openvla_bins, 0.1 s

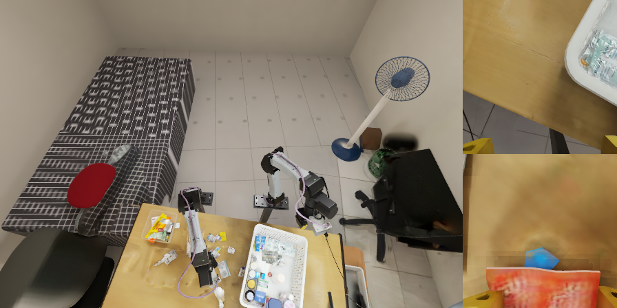R -120 579 1115, 5 58 81, -84 47 -28, 46. L 352 319 988, 11 83 55, -96 23 -15, 55. Camera 1269, 0 -54 -84

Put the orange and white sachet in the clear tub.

122 120 125 128 128 128 114 128 128 128 128 128 128 149
